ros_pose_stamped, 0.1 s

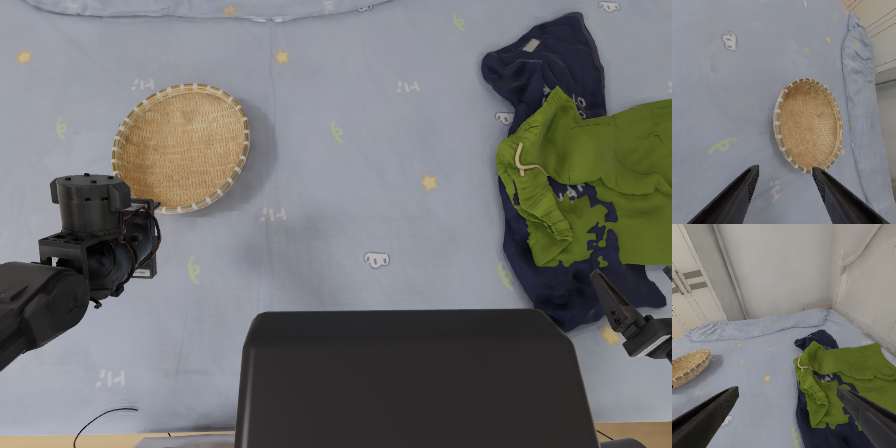R 238 -314 308, 87 11 -47, 5 -99 -13, 94. L 353 309 188, 55 6 -83, 83 -11 54, 51. Camera 176 36 750, 29 -1 -96, -2 -100 0
right_pose: {position: {x: 0.2379, y: -0.3135, z: 0.3082}, orientation: {x: -0.858, y: 0.012, z: -0.508, w: 0.071}}
right_gripper: {position: 0.0942}
left_pose: {position: {x: 0.3533, y: 0.3093, z: 0.1876}, orientation: {x: 0.706, y: 0.646, z: 0.234, w: 0.172}}
left_gripper: {position: 0.0508}

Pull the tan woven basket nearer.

left_pose: {position: {x: 0.3717, y: 0.3049, z: 0.1641}, orientation: {x: 0.670, y: 0.693, z: 0.210, w: 0.162}}
left_gripper: {position: 0.0505}
